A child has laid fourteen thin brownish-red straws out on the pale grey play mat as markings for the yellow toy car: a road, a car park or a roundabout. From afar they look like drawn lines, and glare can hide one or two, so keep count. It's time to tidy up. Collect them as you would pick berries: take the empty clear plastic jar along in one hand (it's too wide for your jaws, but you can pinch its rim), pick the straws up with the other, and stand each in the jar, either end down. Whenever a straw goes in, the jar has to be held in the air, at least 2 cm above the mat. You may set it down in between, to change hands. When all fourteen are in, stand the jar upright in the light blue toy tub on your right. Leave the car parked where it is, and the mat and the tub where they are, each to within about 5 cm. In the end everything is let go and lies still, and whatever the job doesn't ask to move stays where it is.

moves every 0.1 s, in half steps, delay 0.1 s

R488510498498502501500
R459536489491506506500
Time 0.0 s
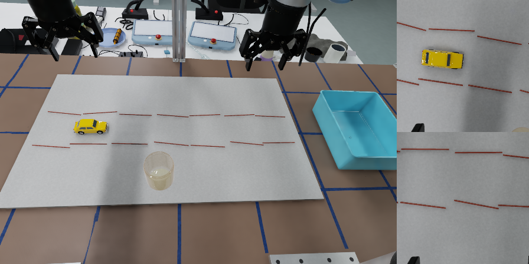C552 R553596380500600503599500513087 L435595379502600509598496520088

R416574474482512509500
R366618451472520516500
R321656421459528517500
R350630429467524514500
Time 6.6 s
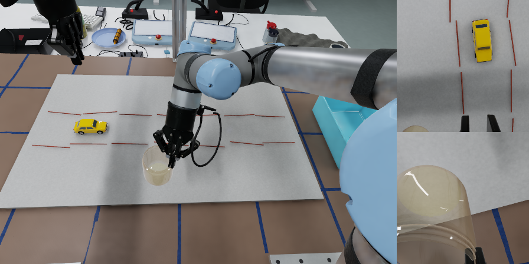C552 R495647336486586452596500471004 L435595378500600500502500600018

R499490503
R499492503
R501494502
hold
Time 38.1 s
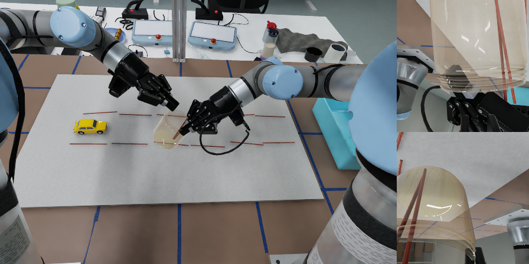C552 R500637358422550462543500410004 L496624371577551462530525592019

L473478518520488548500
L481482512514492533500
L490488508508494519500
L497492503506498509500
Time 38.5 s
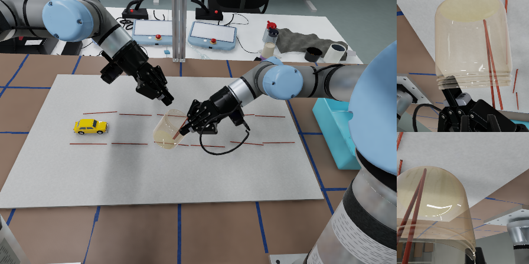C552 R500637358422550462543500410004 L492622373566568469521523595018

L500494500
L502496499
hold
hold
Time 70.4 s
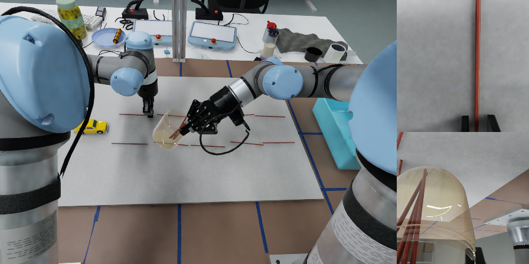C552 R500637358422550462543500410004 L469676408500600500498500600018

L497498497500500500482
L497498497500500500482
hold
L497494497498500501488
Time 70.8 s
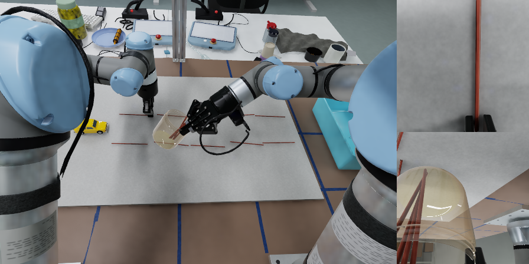C552 R500637358422550462543500410004 L469676408500600501498499600012

L496486495
L496476495
L497464497
L496464500
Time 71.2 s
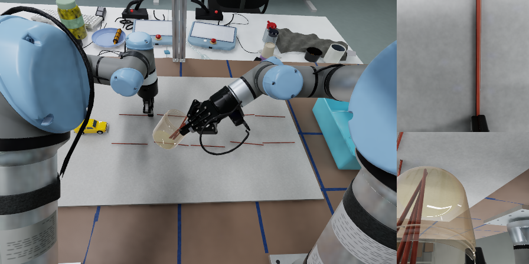C552 R500637358422550462543500410004 L469676408500600500498500600002

L497466503
L497474503
L496480502
L496484502
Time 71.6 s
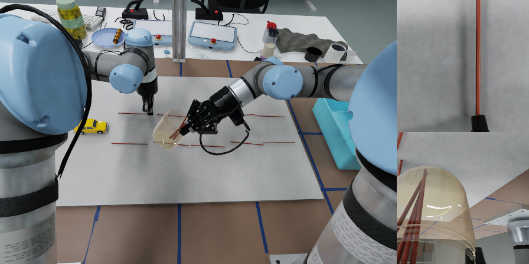C552 R500637358422550462543500410004 L469674408500600499498501600002

L496490502
L496496502
hold
hold
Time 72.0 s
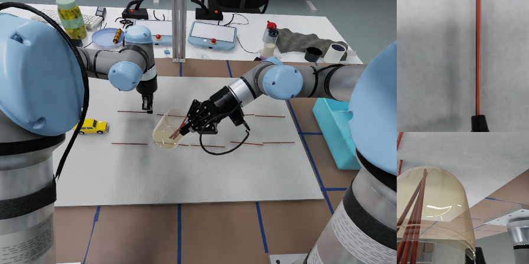C552 R500637358422550462543500410004 L469672408500600500498500600002

L500504500
L500504500
L502504499
L502504499
L502504499
L502504499
L501504497
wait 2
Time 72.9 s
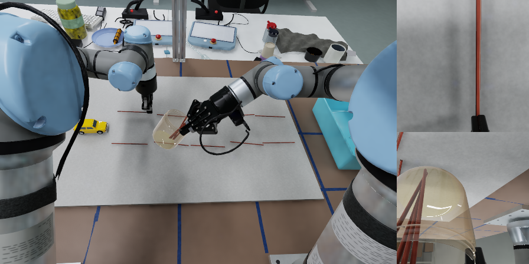C552 R500637358422550462543500410004 L468672408500600500497500600002

hold
L503498497499500498498
L508494493496504495498
L517484484490506491498
L529474475483510485498
L542456466478514479498
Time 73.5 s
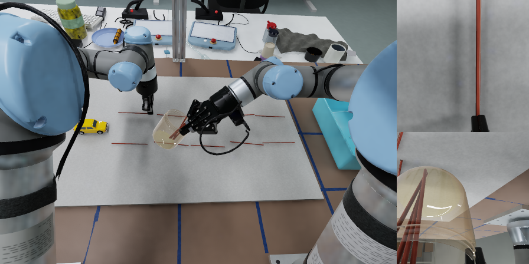C552 R500637358422550462543500410004 L470672406501600498499502600002

L553438455473518472498
L564420444469520465498
L572402434466522458498
L582382426463522452498
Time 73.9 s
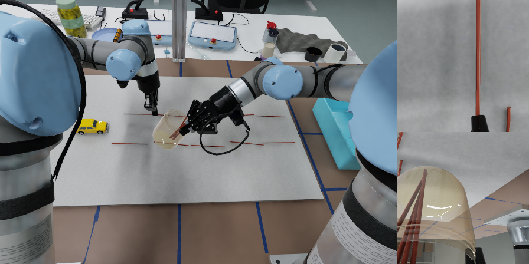C552 R500637358422550462543500410004 L476666401511598486507513599002

L588360419461520447498
L592340417460518443498
L594320417460514439498
L594304419462510438498
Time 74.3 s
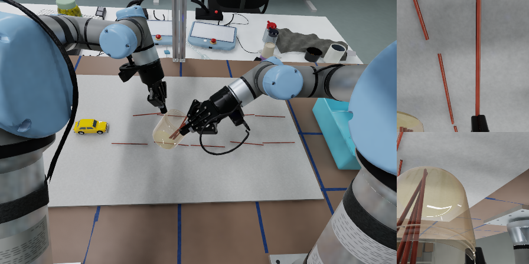C552 R500637358422550462543500410004 L485654393527592471518525595002

L593290421463506435498
L590282429467500436498
L585276438470496437498
L580276446473492440498
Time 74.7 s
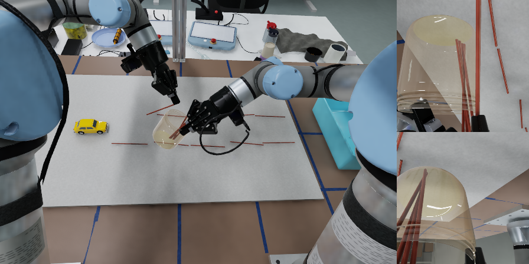C552 R500637358422550462543500410004 L498628381550573453531535588002

L571282456475488443498
L564292465479486448498
L554308474481484454498
L546328481486484460498
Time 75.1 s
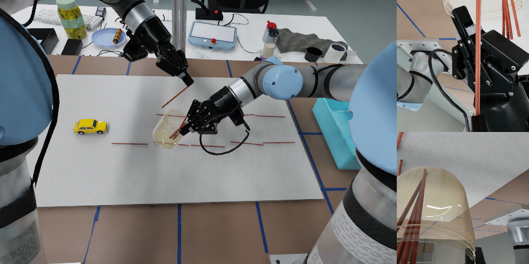C552 R500637358422550462543500410004 L506606376565555449536537586002

L538352487488484466498
L529380491491486473498
L519412494494488481498
L510442498497492488498
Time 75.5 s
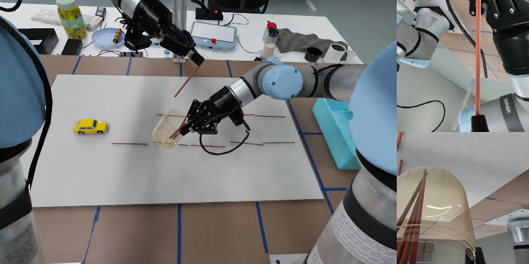C552 R500637358422550462543500410004 L512587373577540450537537586002

L504464500500496494498
L502478499
L500486500
L498490501
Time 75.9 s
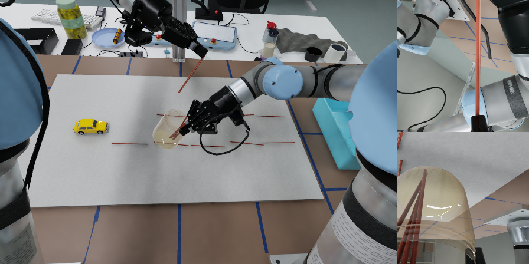C552 R500637358422550462543500410004 L513580373580536452536536586002

L498492501
L498494501
L498496501
hold
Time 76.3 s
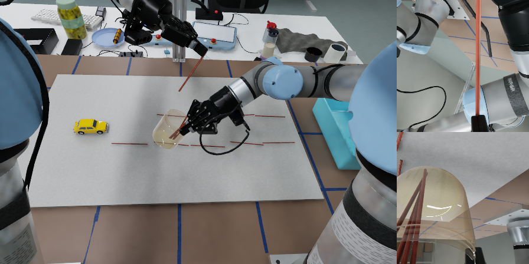C552 R500637358422550462543500410004 L513580373580536452536536586002

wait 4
L494522502499500498498
L481580508501500491498
L461654509504502483498
L442726502507502474498
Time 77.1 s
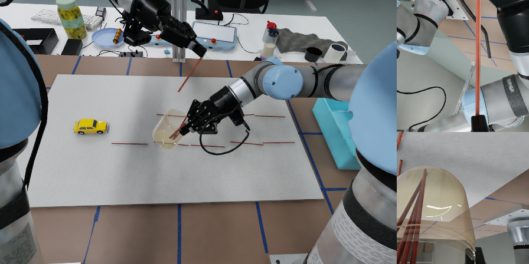C552 R500637358422550462543500410004 L513580373580536452536535586002

L449698497506500478498
L444718479507500474498
L446708464508498473498
L454680461507498475498
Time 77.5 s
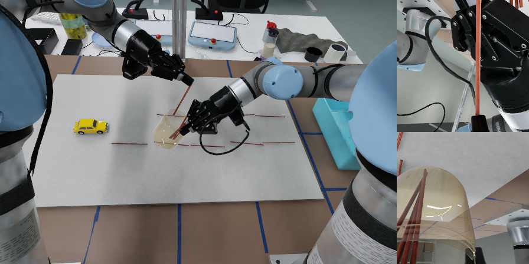C552 R500637358422550462543500410004 L506606374583529453540528587002

L465630467506498483498
L479582476503498490498
L488544487
L495524493
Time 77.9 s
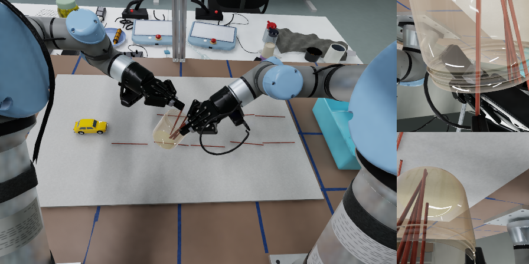C552 R500637358422550462543500410004 L501623370586523454541522588002

L498514496
L499508498
L499506498
hold
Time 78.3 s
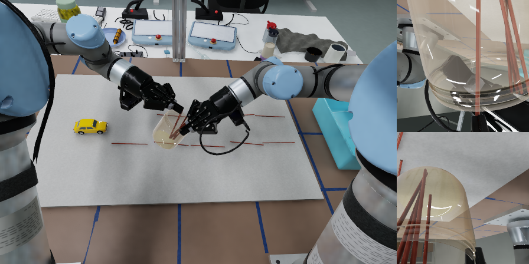C552 R500637358422550462543500410004 L501625369586523454541522588002

hold
hold
hold
hold
L491492506506498515516
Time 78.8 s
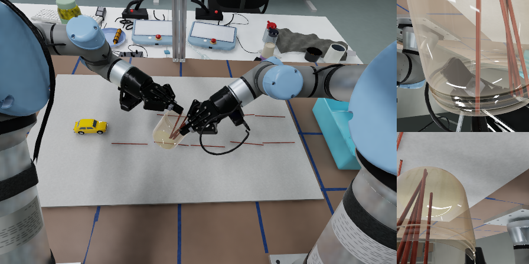C552 R500637358422550462543500410004 L501626369586522454541523588002

L483488511512494530516
L476482514516492545516
L470476517520490554516
L467476520522488560511
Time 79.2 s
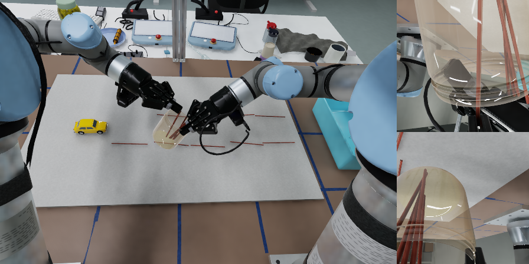C552 R500637358422550462543500410004 L499625370584533456537524590012

L465474521524486564500
L465474521524486564500
L463472521524486566500
L463472521526486565500
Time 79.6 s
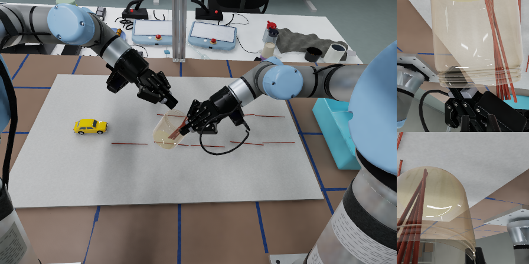C552 R500637358422550462543500410004 L495623372574557464527524593018

L461472522526486565500
L461472522526486565500
L461472522526486563500
L462470524524486564500
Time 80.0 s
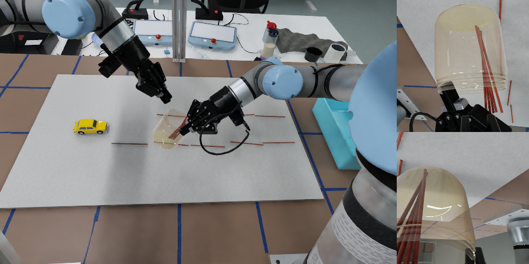C552 R500637358422550462543500410004 L490620374557578474516520597018

L462468524526486563500
L472472520520490548500
L482478514514494533500
L490484508509496518500
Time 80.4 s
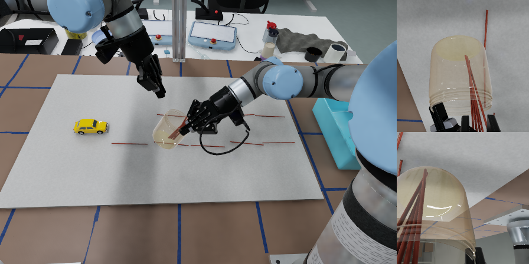C552 R500637358422550462543500410004 L486618377538591483507515599018

L495488504506498509500
L499492503
L501492502
L501494502
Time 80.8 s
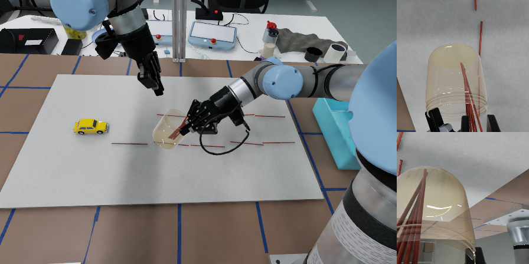C552 R500637358422550462543500410004 L485617378531594487505512599018

L501496502
hold
hold
hold
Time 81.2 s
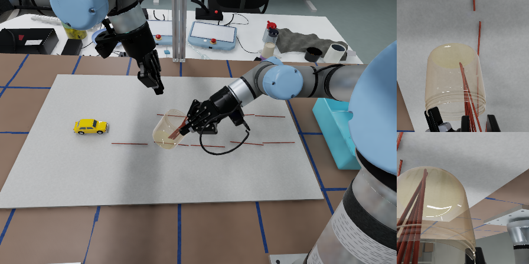C552 R500637358422550462543500410004 L485616378531594488505511599018

hold
R514496497500502500495
R550486484500510500495
R598474460500520500495
R644468429499530498495
R673470393499540498495
R676482364500546500495
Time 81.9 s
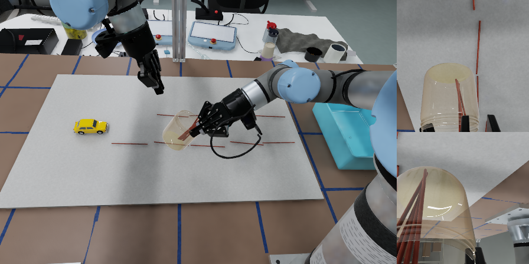C552 R511635354419550468537500407004 L485616378531594488505511599018

R657502345500548500495
R624522344500548500495
R585536360500542500495
R553538392500532500495
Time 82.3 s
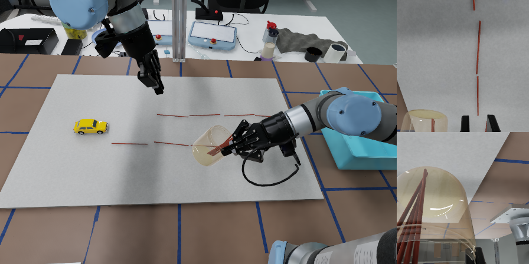C552 R529633339415550482520499402004 L485616378531594488505511599018

R529530428500522500495
R514520460500512500495
R506512478500506500495
R503506490
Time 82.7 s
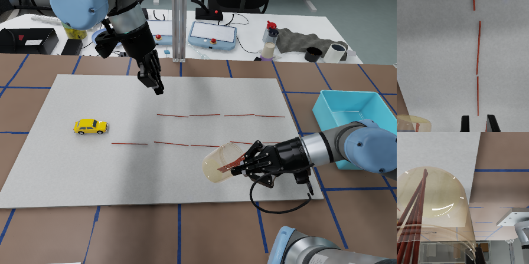C552 R536637327414550494507499400004 L485616378531594488505511599018

R500504496
hold
hold
hold
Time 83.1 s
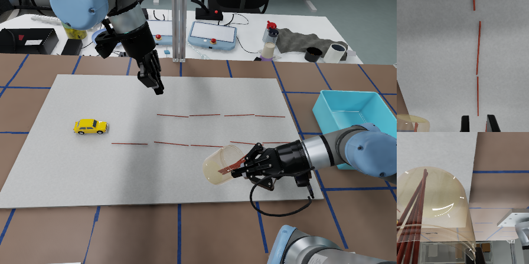C552 R536638326414550494506499400004 L485616378531594488505511599018

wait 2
L496512500502500504500
L486548503501500508500
L472596505505498517500
L455650505508496525500
L439692499511494532500
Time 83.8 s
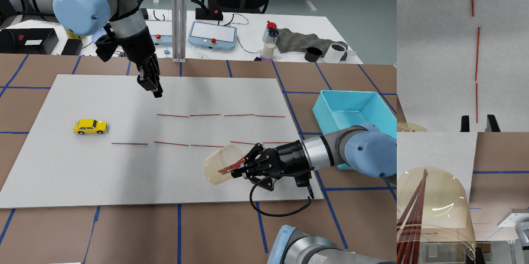C552 R536638326414550494506500400004 L483621378528595489504511599018

L425718490513494538500
L417722477515492542500
L417708467514492540500
L424676462514492535500
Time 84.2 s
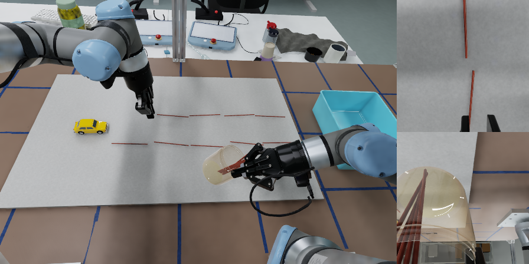C552 R536638326414550494507500400004 L475646378514599494500506600018

L441632466511494528500
L460586475508496519500
L476548484505498511500
L488524492502498506500
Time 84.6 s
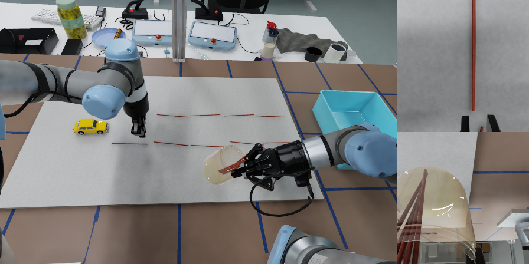C552 R536638326414550494506500400004 L468662374502600499497501600018

L494512496
L497506499
hold
hold
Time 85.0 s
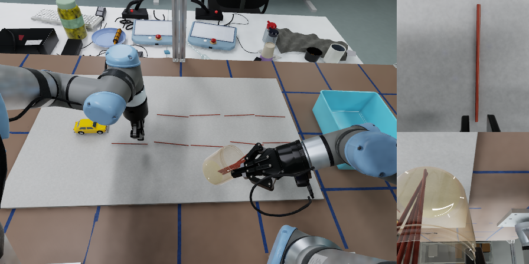C552 R536638326414550494506499400004 L466665373500600500496500600018

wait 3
L507520501
L519560503
L526580505
L523572504
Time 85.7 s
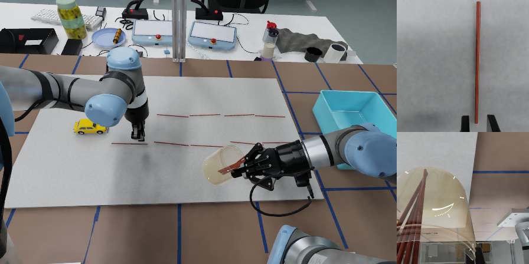C552 R536638326414550494506499400004 L467668373500600500496500600018

L516552502
L509530501
L504514500
L502506499
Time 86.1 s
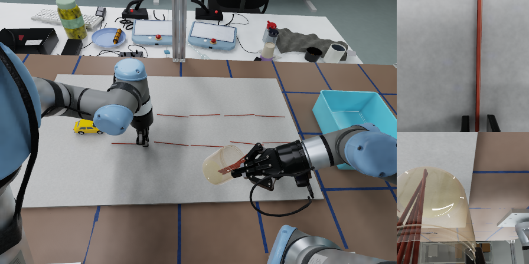C552 R536638326414550494506499400004 L469675374500600500496500600018

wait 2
L499496498
L498496496
L498496496
L498496496
L498496496
L498496496
L498496496
L498498496
L498498496
L498498496
L498498496
L498498496
L498498496
L498498496
L498498496
L498498496
L498498496
L498498496
L498498496
L498498496
L498498496
L498498496
L498498496
L498498496
L498498496
L498498496
L498498496500502500482
